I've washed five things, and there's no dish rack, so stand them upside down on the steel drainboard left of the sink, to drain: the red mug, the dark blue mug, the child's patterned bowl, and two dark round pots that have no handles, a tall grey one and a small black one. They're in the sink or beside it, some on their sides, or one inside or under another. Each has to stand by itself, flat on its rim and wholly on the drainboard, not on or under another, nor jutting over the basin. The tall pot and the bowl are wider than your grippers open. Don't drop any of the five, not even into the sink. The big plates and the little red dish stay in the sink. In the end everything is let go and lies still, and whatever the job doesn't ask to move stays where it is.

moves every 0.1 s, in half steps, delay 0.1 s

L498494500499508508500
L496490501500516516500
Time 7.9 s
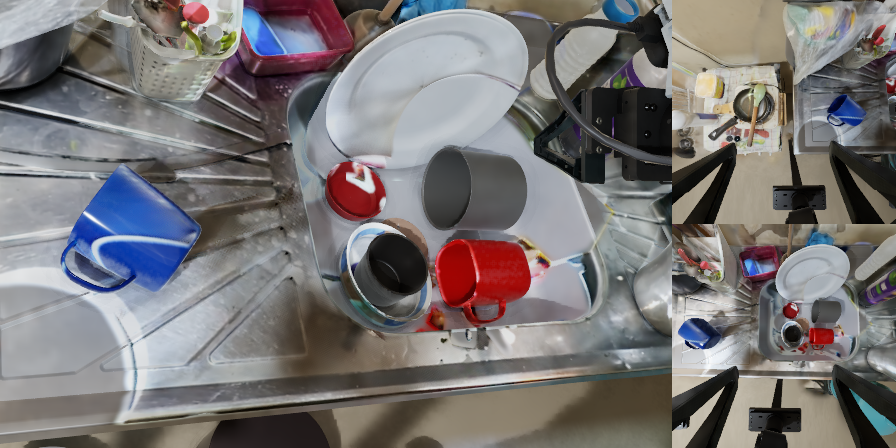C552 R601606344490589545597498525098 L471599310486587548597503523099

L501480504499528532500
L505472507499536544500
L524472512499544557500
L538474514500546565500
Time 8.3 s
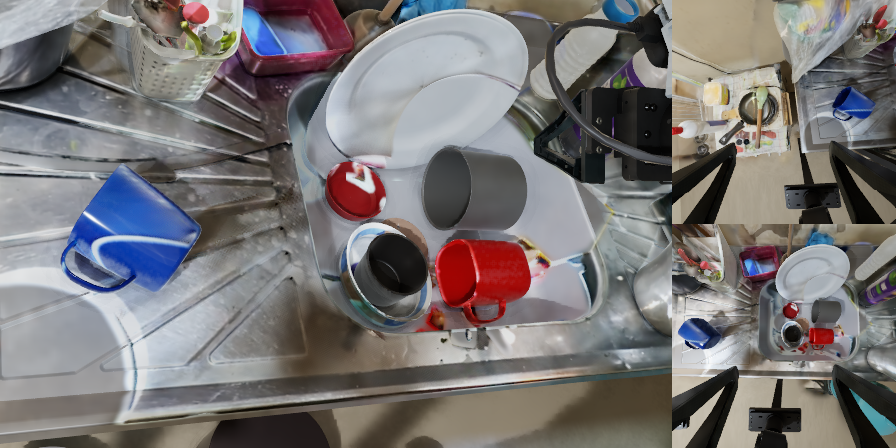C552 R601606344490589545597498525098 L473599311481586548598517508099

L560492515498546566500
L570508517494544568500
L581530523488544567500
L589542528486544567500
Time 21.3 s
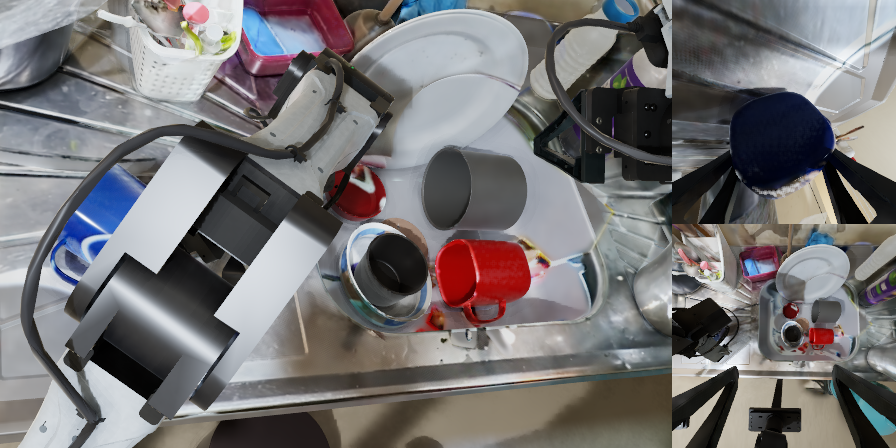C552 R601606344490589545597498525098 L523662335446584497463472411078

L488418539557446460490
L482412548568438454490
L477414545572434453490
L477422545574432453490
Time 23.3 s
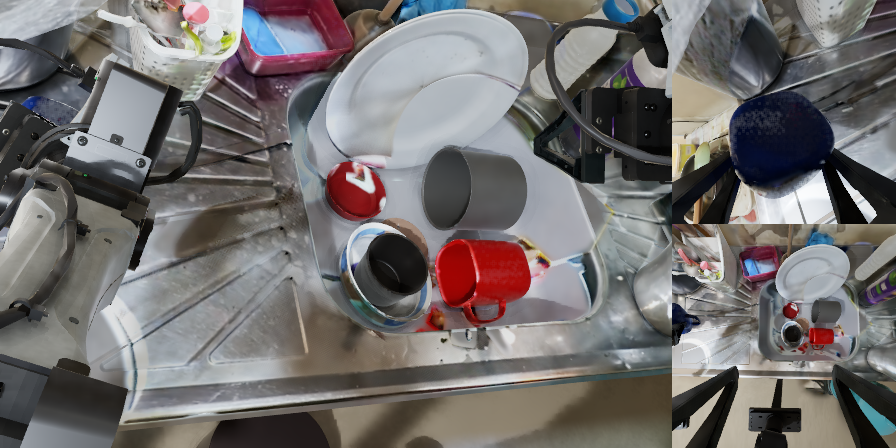C552 R601606344490589545597498525098 L501656344475571565593536496078

L488410537594428454490
L493414533590432457490
L497424532577446463490
L502440527563458471490
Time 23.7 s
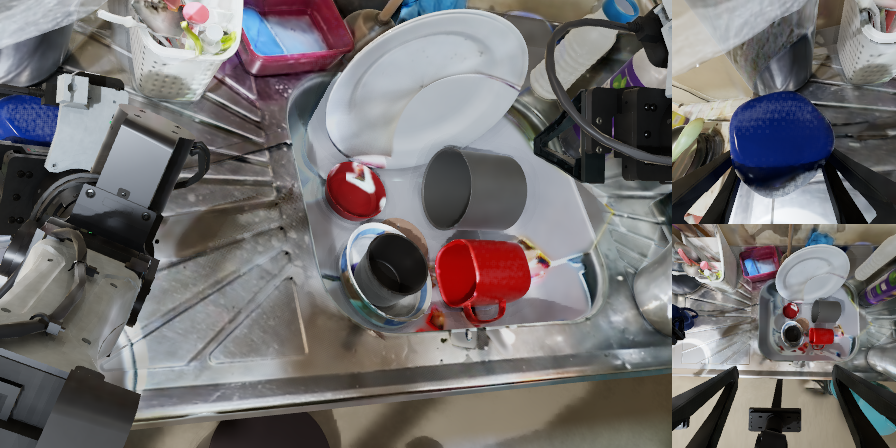C552 R601606344490589545597498525098 L500655345463557573593519532078

L501448522548470479490
L503448521539478486490
L503442523534484489490
L503442523532488491490
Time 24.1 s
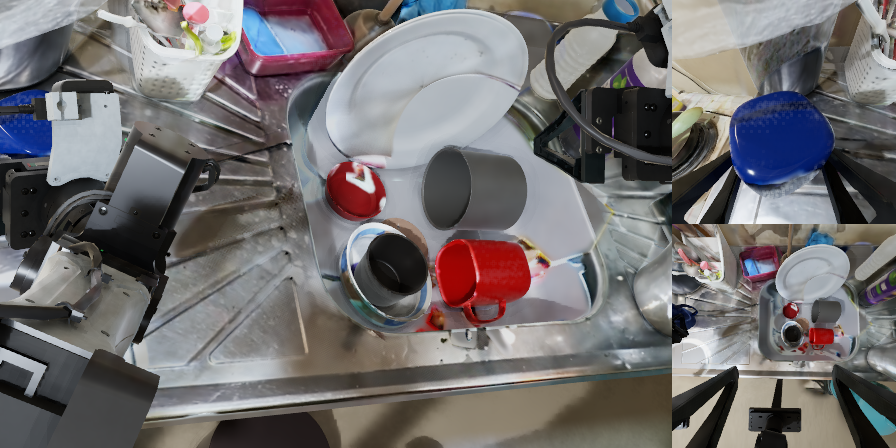C552 R601606344490589545597498525098 L500656345458552574589510544078

L505444523530490490490
L505444521530490492490
L505446521530490492490
L505450521528492492490
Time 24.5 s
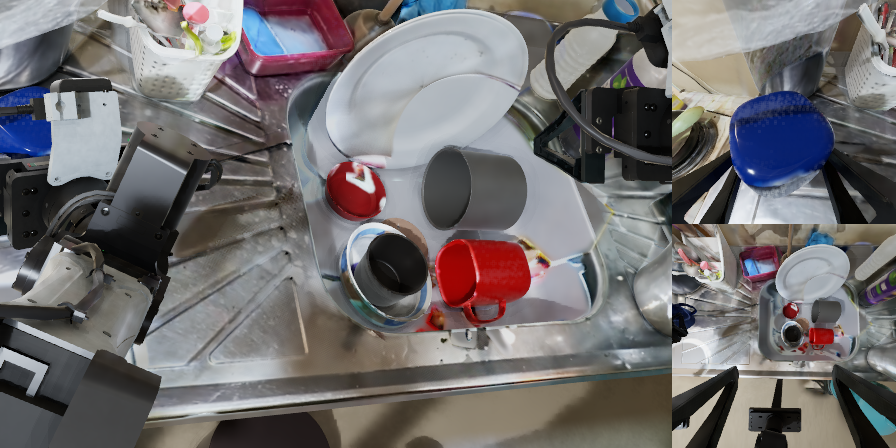C552 R601606344490589545597498525098 L500655346457550575588507546078

L503456519521496493490
L502466514515498496490
L502474510510500498490
L503478507507500497490
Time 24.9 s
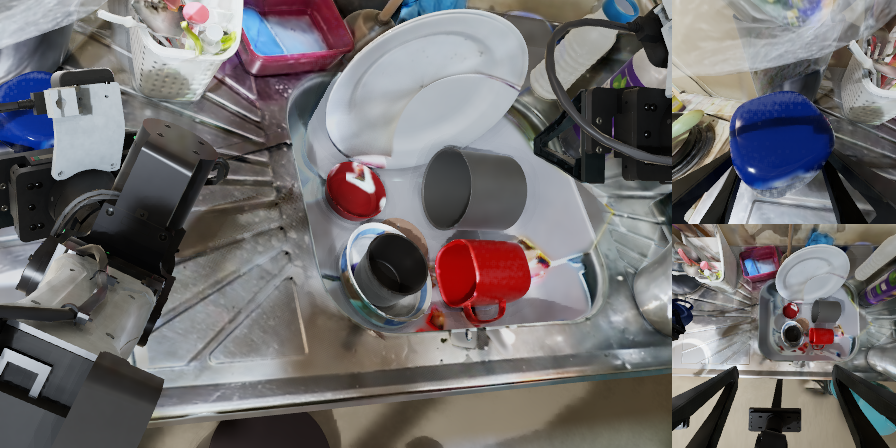C552 R601606344490589545597498525098 L500652347456545578587502549078

L503482505
L501484504
L502488502
L502496500
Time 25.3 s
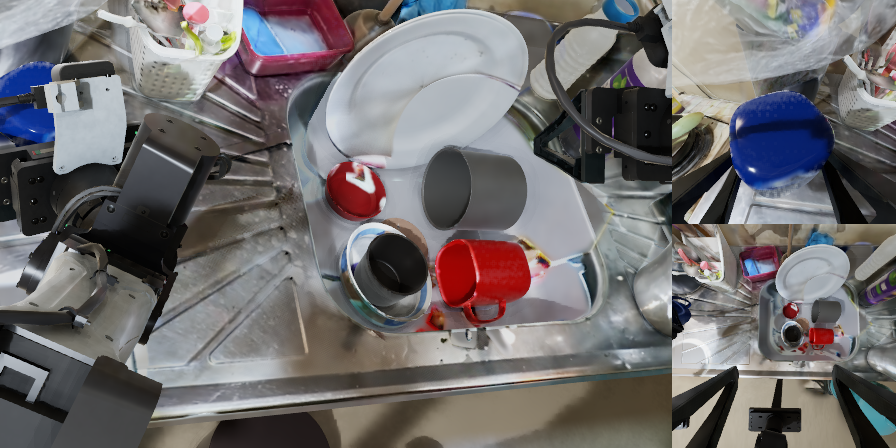C552 R601606344490589545597498525098 L500649348456543579587499549078

hold
L500506498
L500506498
L500506498
L500506498
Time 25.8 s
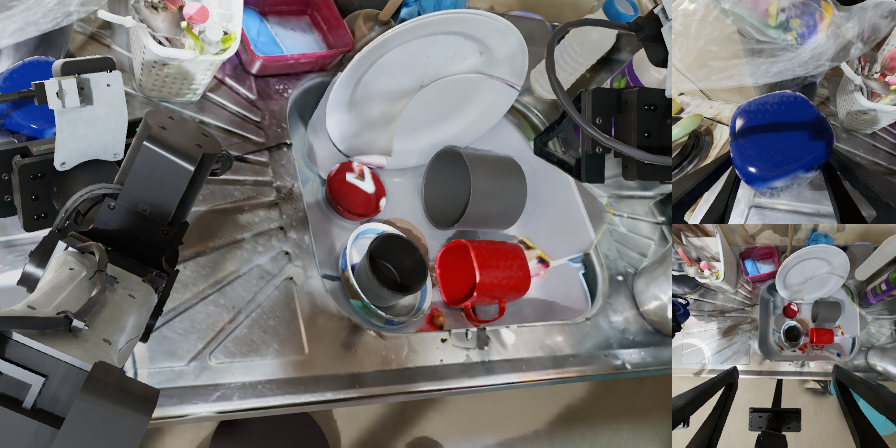C552 R601606344490589545597498525098 L500648349456542579587499549078

L500506498
L500504498
hold
hold
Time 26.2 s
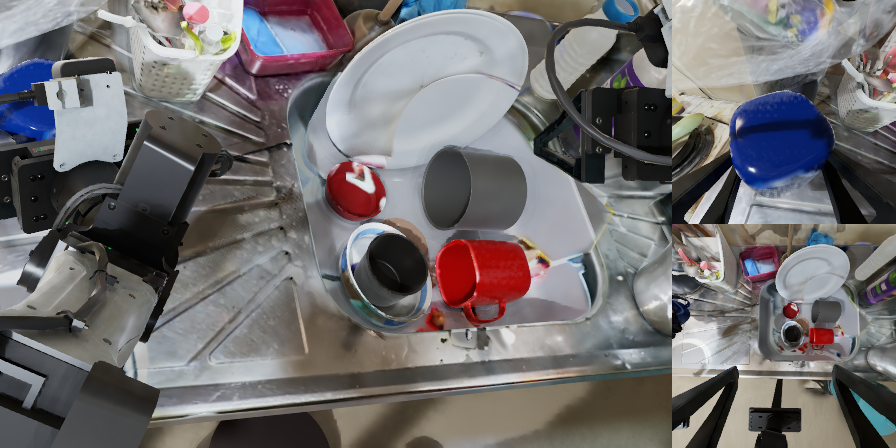C552 R601606344490589545597498525098 L500649348456543579587500549078

hold
hold
R505486523510514504460 L503500505506502501490
R509474546519528507460 L505498509510504500490
R511472585536548514460 L504512511510504500490
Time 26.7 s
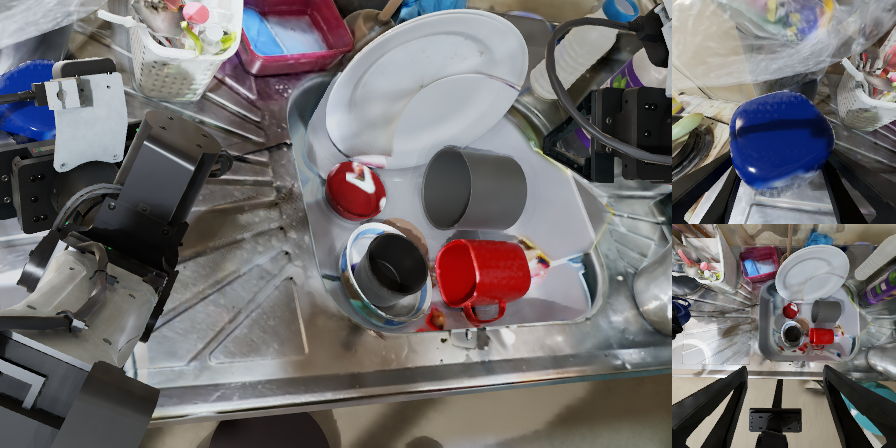C552 R601606345490588546597499524069 L501649349456543579587499549078

R510472615552564518477 L505532507510506502490
R510508631557576523487 L502558498501504504490
R512526633564584528500 L499580492493504505490
R519546628568588531500 L497574491491504507490
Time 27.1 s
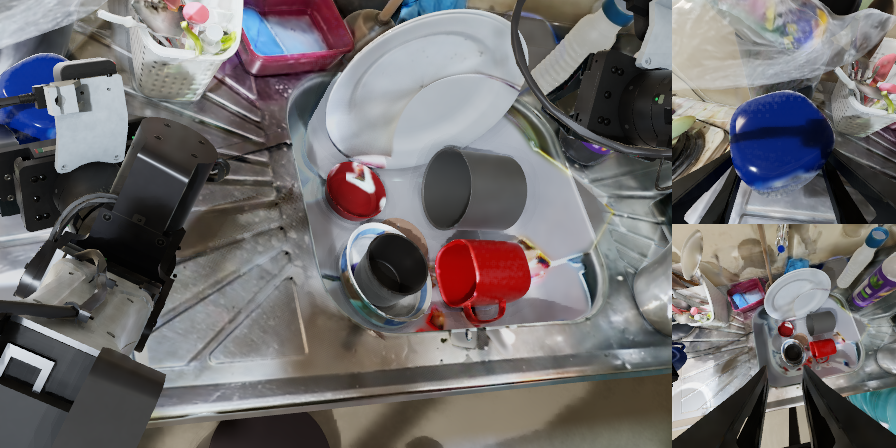C552 R601611359498580559600503499037 L501650350458539582588495548078

R523552625574590534500 L498560490493504505490
R530558620576592534500 L499544492495504505490
R533564616573592536500 L499538492495502505490
R535580611569594535500 L497534493493502505490
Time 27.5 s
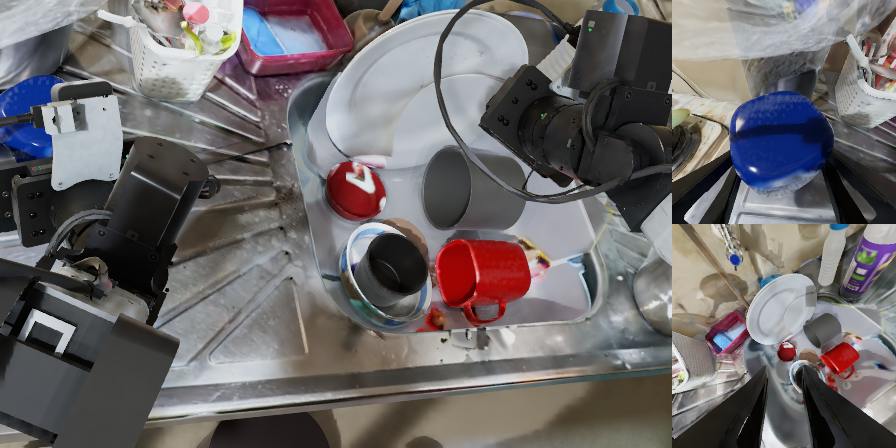C552 R603631374517568572591517463037 L501655349458540581588496547078

R538592597566594532500 L495536491493502505490
R542594581564594530500 L495534491493502505490
R548594568562594528500 L497534491493502507490
R552594555559592525500 L498536490493502507490
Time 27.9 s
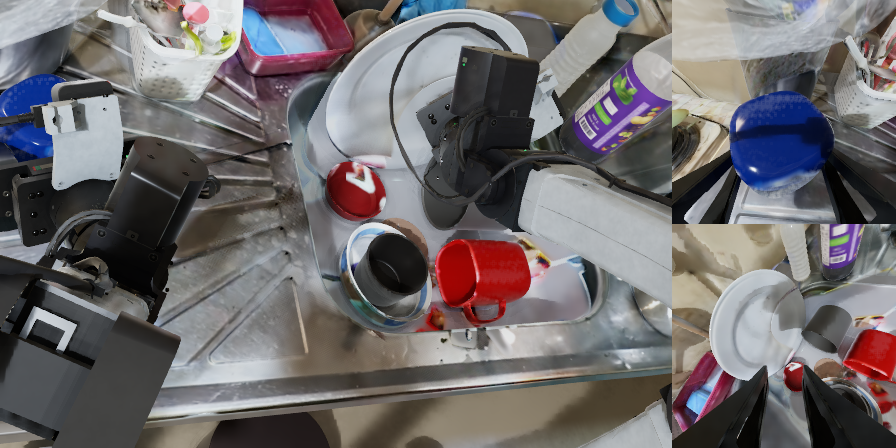C552 R607654387540557571567535435037 L501655349458540582588496547078

R554596545555592523500 L498536490493502507490
R549578548556586519500 L496530489493502505490
R545566549554582515500 L497514495
R538546540545566509500
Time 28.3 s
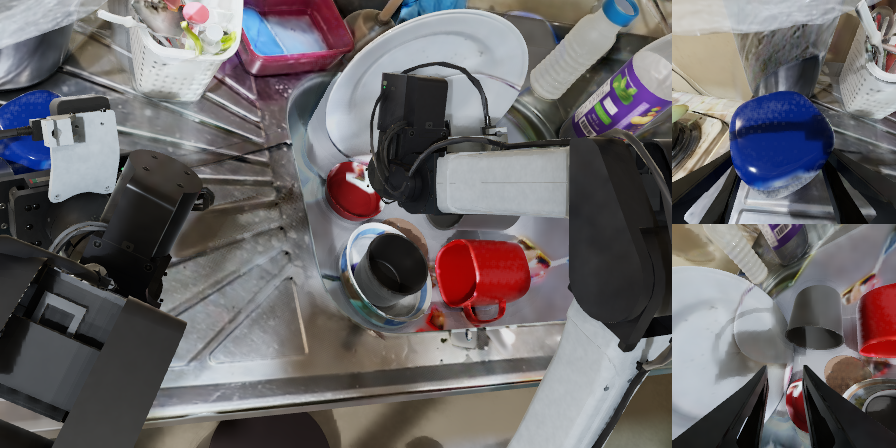C552 R615675394562551560533552421037 L501659348458542580589500546078

R534538528534552505500
R529522509520536499500
R524514502509524495500
R521508493503516492500 L500504500
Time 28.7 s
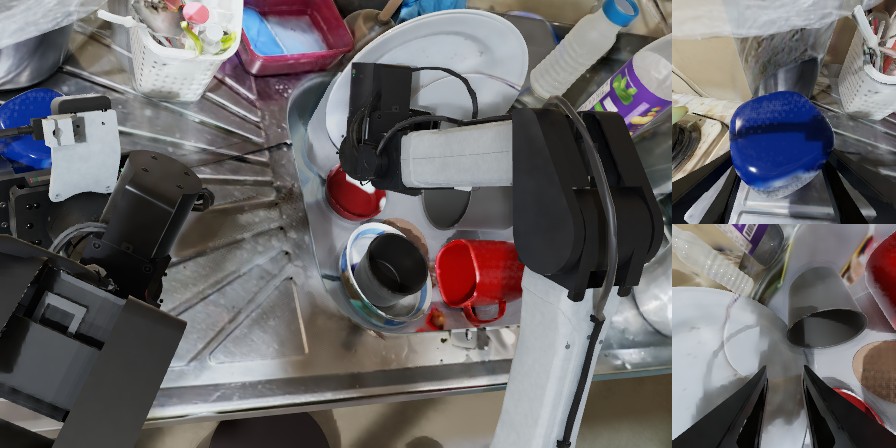C552 R617680400570546554513567427037 L501659348458541581589499546078

R520506491499514492500
R520506489497512491500
R520506489495510491500
R520506489495510491500
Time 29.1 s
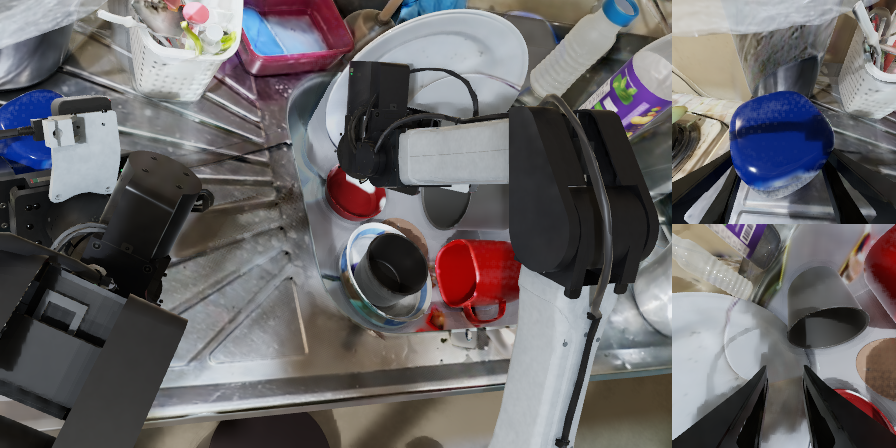C552 R617680401571545554511569428037 L501659348459541581589500546078

R518508489495510491500
R518506491495508491500
R513504492495506493500
R507500495
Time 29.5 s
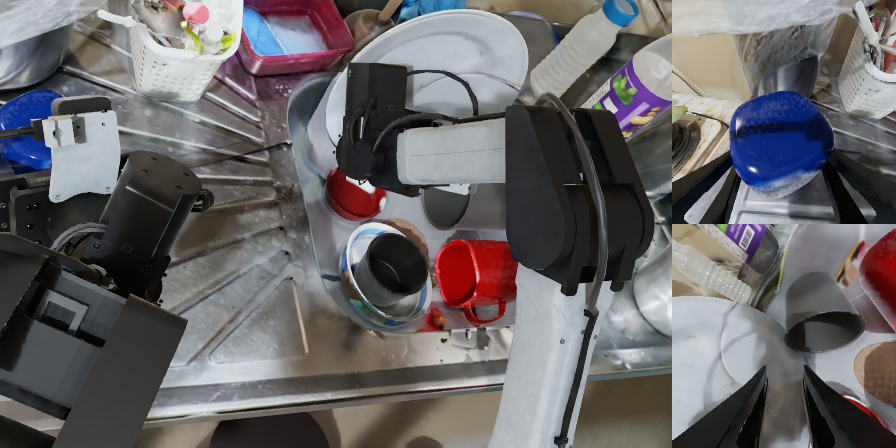C552 R619681400574543551511568427037 L501659348459541581589500546078

R502498498
hold
hold
hold
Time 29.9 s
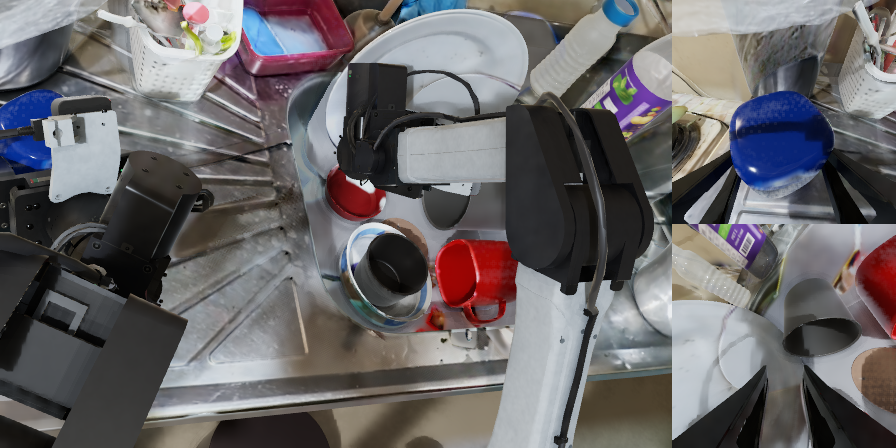C552 R620681399576543550511567426037 L501659348459541581589500546078

hold
R502504510502496502500
R505504519501494504500
R521512532501492506500 L500504500
R533516546501490506500 L500506500
R546522554503490507500 L500506500
R550526558503490507500 L500504500
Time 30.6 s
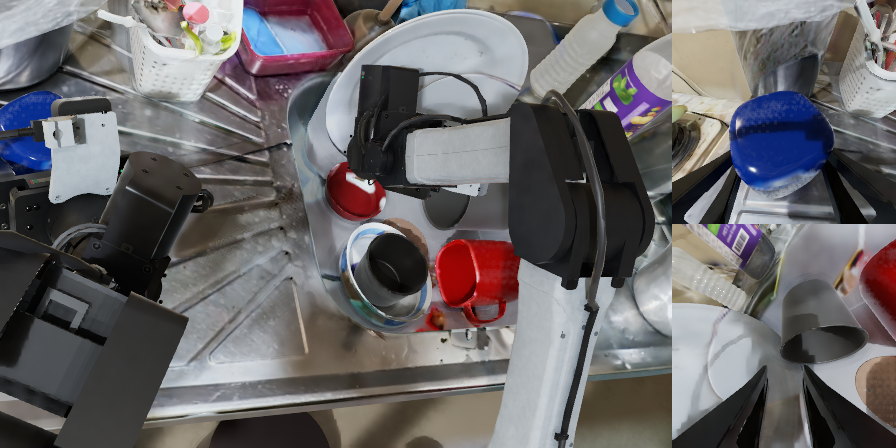C552 R625683401576544548510566425037 L501660348458542581589500546078

R544526555503490507500 L498502500500498500519
R536524552503490505500 L498502498500498500519
R522516544505490505500 L497502491498498500517
R513512536505490505500 L498502486496496501500
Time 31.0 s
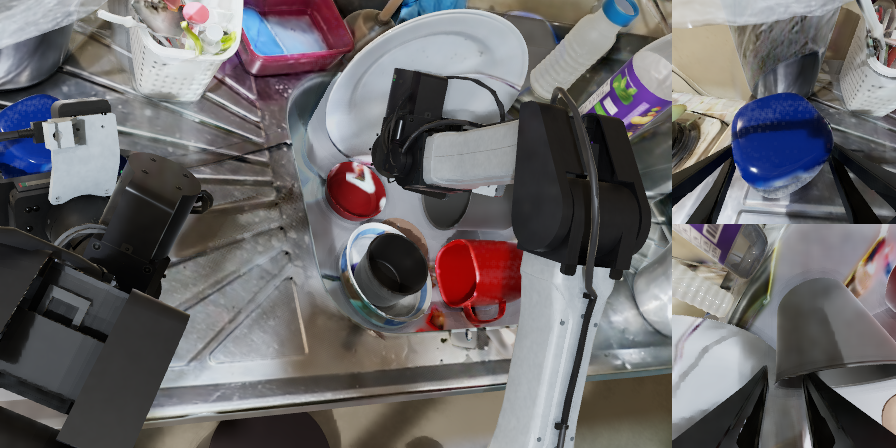C552 R635689406576545546508565424037 L501660348458542581589500546096

R502504529505490505500 L501494470493494503500
R496498526506492503500 L505486454489494504500
R492496523506492503500 L511458443493494503500
R492496523506492503500 L516436438498494502500
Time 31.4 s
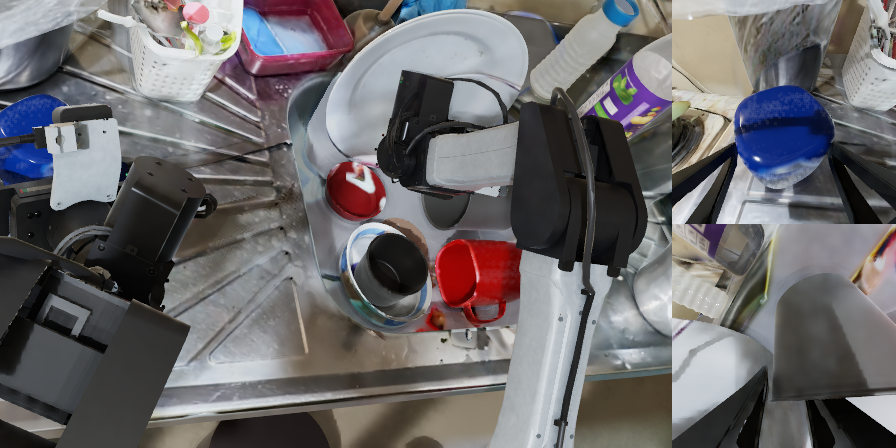C552 R637691408576545546508565424037 L502660346458545579589503546096

R493496519506492503463 L515434444502496500500
R491496519506492503463 L512444451502496502500
R494498515504492503486 L506466462500496502500
R495502509503494505494 L500478472500496502500
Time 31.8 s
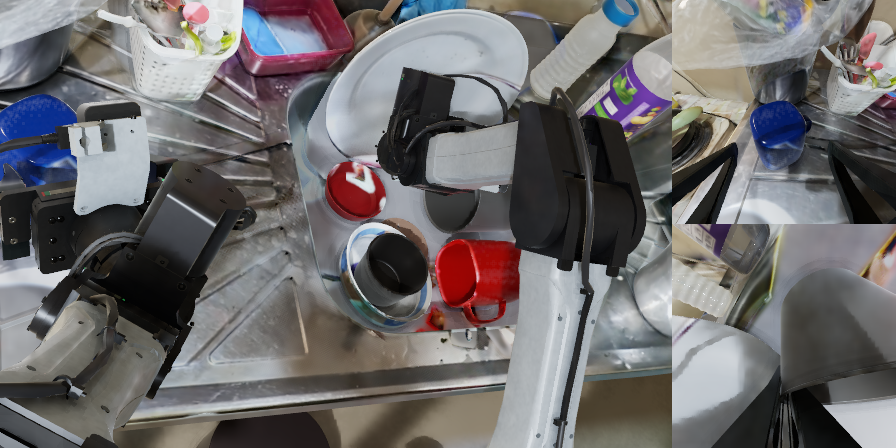C552 R637690409576544548509565425007 L507649340460542581590499545096

R495502509503496505494 L495486481
R495502505503498505494 L494488485502494502500
R495502503 L496488487
R496502501 L496488487
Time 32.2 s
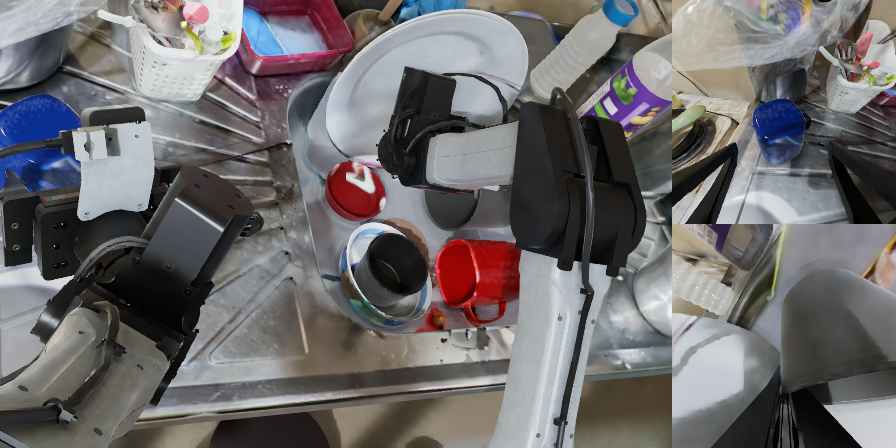C552 R636690410575544549510566425007 L507648339460543581589500545096

R496502501 L496488489
R498502502 L494488489
L495488491
L495492493
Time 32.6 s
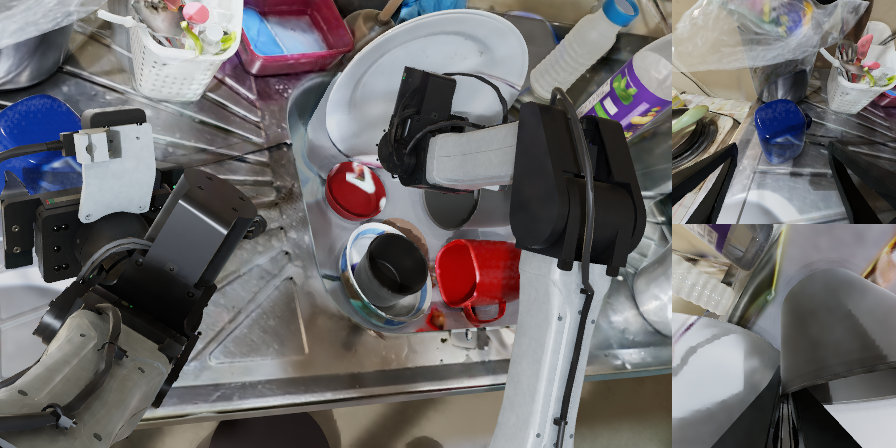C552 R636690410575544549510566426007 L507648338458542581589500546096

L497498495
L499502496
hold
hold
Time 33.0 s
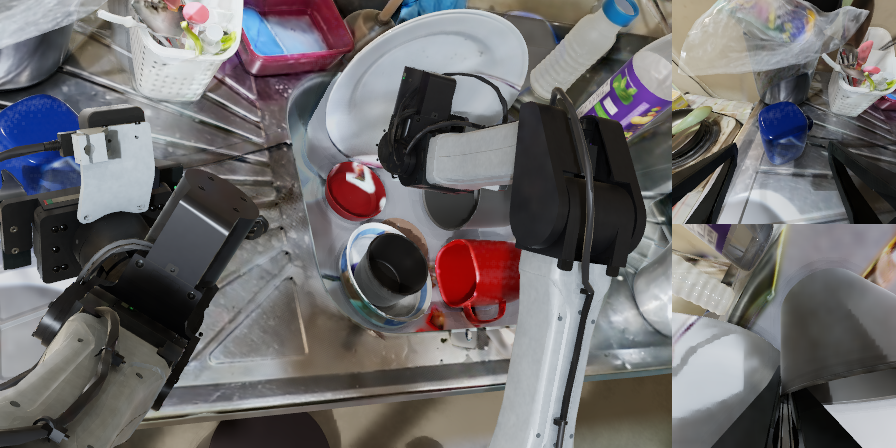C552 R636690410575544549510566426007 L506647338457541580588500547096

hold
hold
hold
hold
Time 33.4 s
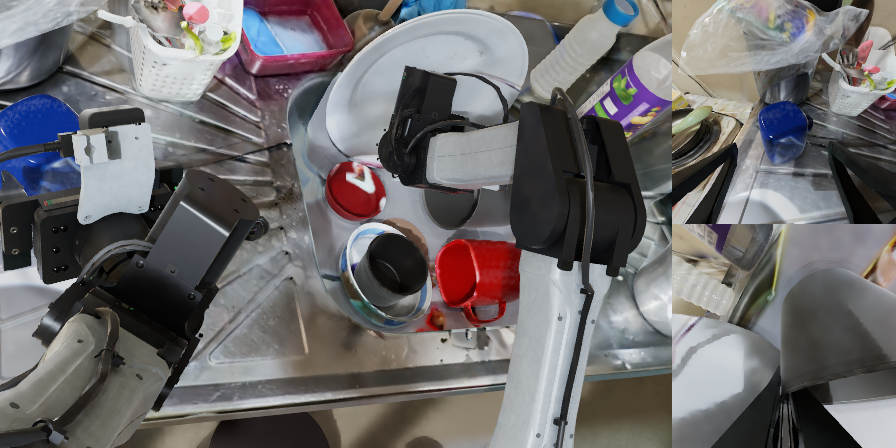C552 R636690410575544550509567426007 L506647338457541580588500547096

hold
R498504498
hold
R496500497496498499494
R497498495492496501494
R489476490486488500494
R482454487482482501494
R460420470472466500494
R445388453466454497494
R430364428463442490494
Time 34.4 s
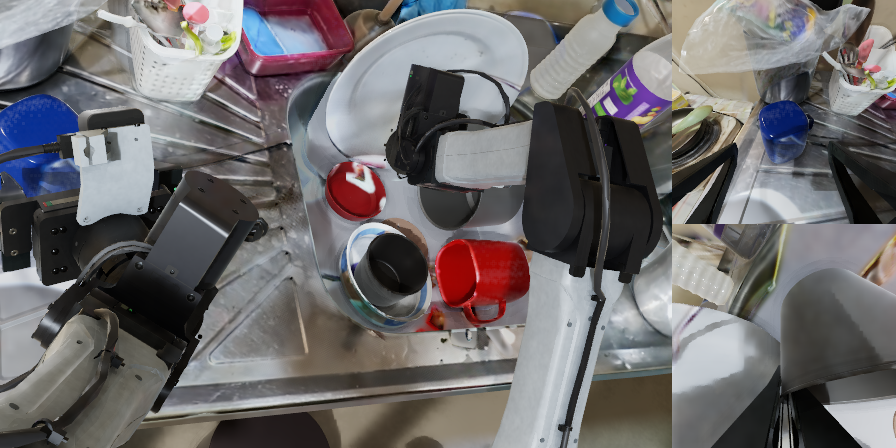C552 R632689408566553553513562422007 L506647337457541580588500547096

R417340422466434483494
R408338415471426477494
R407350409474420474494
R412376401478416470494
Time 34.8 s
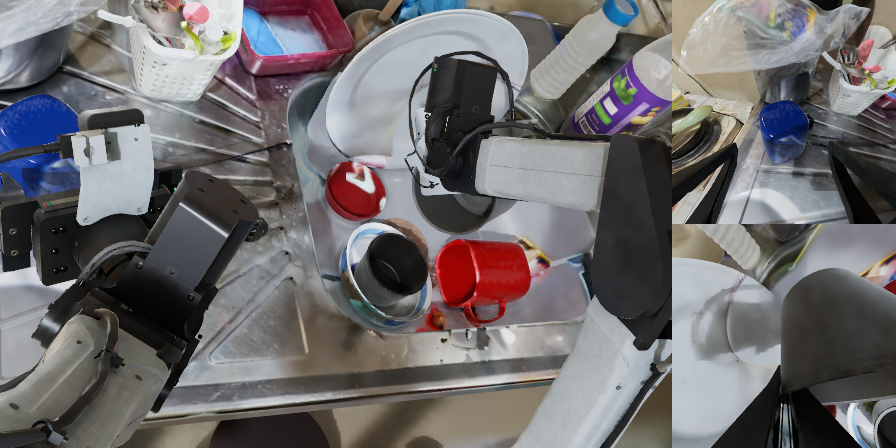C552 R616673396543566562537550422007 L506647337457541580588500547096

R414394400481414467494
R416406404487412466494
R415410412493410467494
R416414418503408468494 L502504500498502498500
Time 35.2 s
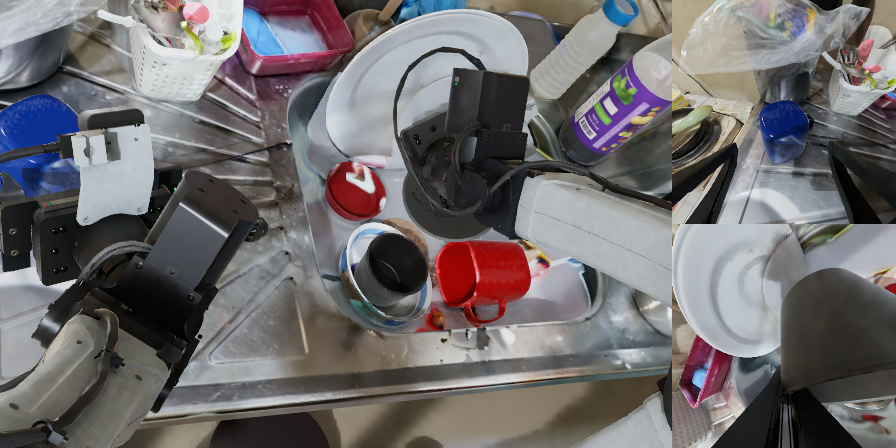C552 R598661380516572567569540440007 L506647337457541580588500547096

R419418423511408469494 L502510498496502497500
R420426427517408470494 L504512486492502489500
R419428433525408471494 L506516477487502478500
R418432441533406473494 L512496451486498459500
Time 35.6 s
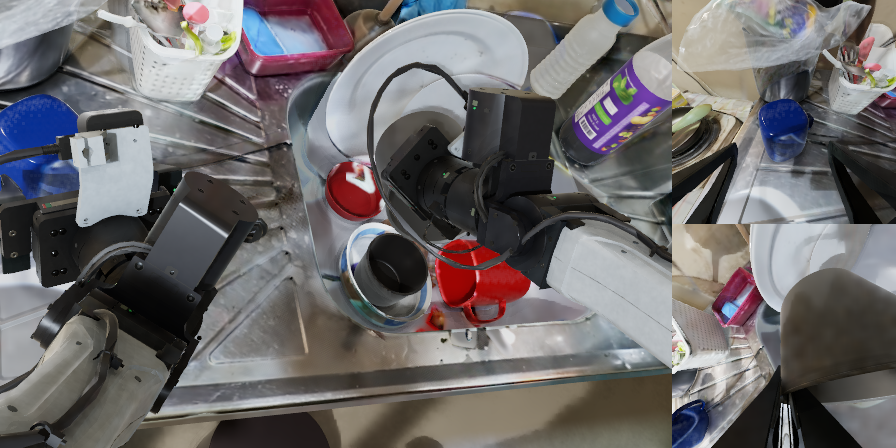C552 R582654366488574566590536475007 L507647337458543580589499547096

R419434445540406476494 L517478432485494443500
R423438452548406479494 L530448414485490427500
R422438455553406482494 L543428405487486417500
R423438462561406487494 L559422406481486412500
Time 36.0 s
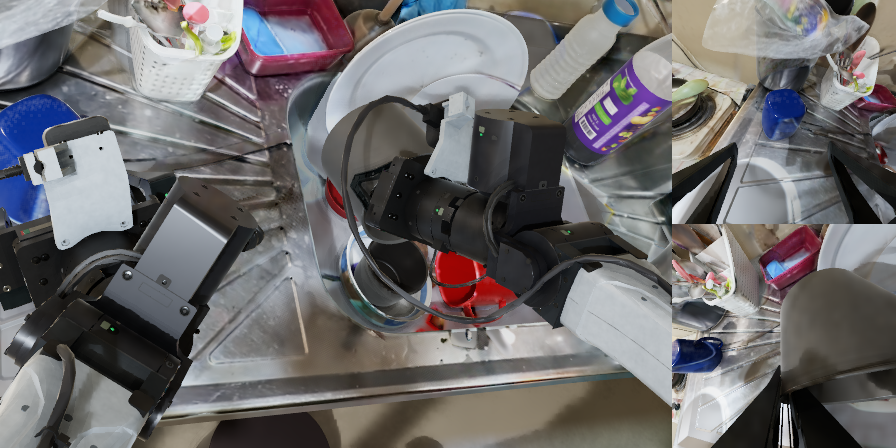C552 R568651355463572559593533518007 L509639327470554579584475549096

R420434467570406493494 L565432405473486411500
R423432476579406498494 L571452424461486413500
R422430482587408503494 L572464438455488414500
R423432488594408508494 L570482468450488419500
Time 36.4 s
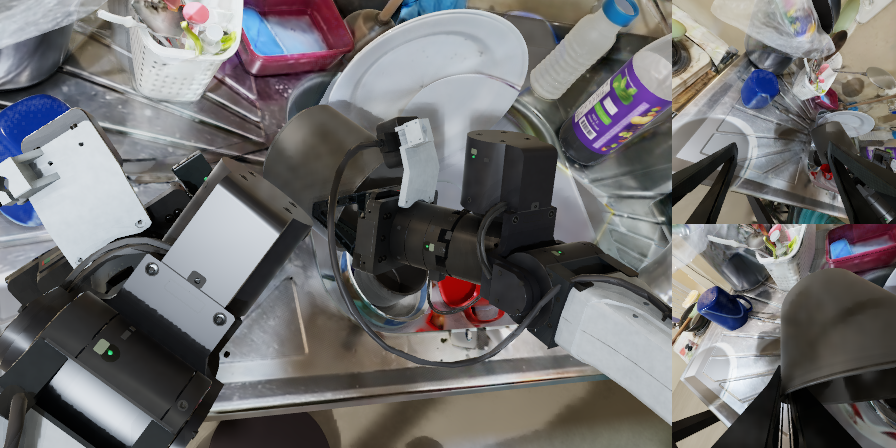C552 R557652345439566545576530558007 L518622317494565576562443554096

R427442491595410513494 L568496494443488422500
R434460494595414515494 L554518531436484429500
R438468492597416517494 L546530556432482433500
R447476500596424521494 L537546577427480438500
